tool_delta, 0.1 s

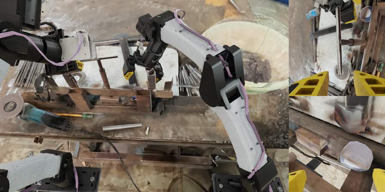R -43 582 488, -47 86 -20, 86 49 12, 82. L -195 391 409, 35 75 56, 10 56 -82, 30. Camera 712, -3 82 58, 100 3 0

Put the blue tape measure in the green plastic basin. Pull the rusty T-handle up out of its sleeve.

R490516515481497505500 L499495534502499499494
